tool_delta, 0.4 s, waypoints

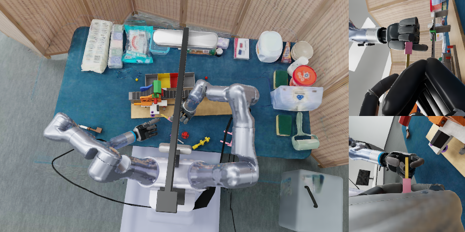R -16 1183 338, -86 36 -35, 20 88 43, 14, tips -10 102 112, -23 123 133, -28 81 85, -45 82 78, -63 85 73. L -81 1192 340, 75 -35 57, 19 93 31, 25, tips -5 92 120, 14 119 146, 16 84 79, 34 89 74, 51 87 66. Camera 1304, 0 96 29, 100 0 0

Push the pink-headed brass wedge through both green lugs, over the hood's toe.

R506497514506502510486t500500500 L500500500500500500498t500500500i500500500m500500500
